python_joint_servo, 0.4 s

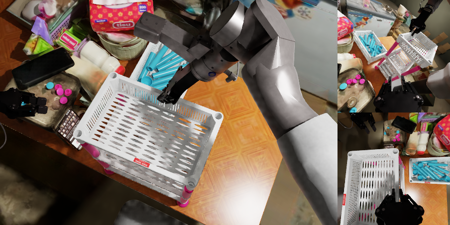R joints 114 -4 -114 -51 76 44 72, 416 144 364, -25 42 -87, 96 3 -27, 12. L joints -72 121 84 -104 -81 30 -70, 285 393 332, 44 -76 -47, -55 -65 53, 27. Camera 172 17 1018, 30 14 -94, 43 -90 0
right.servo_j([1.994, -0.074, -1.993, -0.897, 1.320, 0.774, 1.261])
right.gripper.move(0.012)
left.servo_j([-1.257, 2.108, 1.466, -1.823, -1.406, 0.531, -1.217])
left.gripper.move(0.027)

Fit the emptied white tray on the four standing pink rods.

right.servo_j([1.985, -0.048, -1.978, -0.927, 1.332, 0.769, 1.226])
right.gripper.move(0.000)
